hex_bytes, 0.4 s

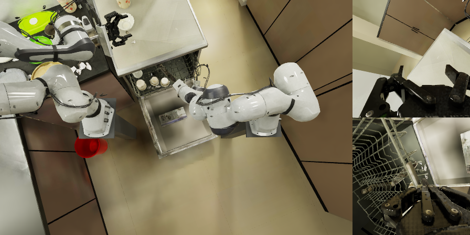R 20 1374 486, -20 85 49, -8 49 -87, 0. L -222 866 616, 80 28 53, 4 86 -52, 88. Camera 1129, 0 98 18, 100 0 0

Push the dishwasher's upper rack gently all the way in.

73C60A9698B879C80BFEA800800800800800800011
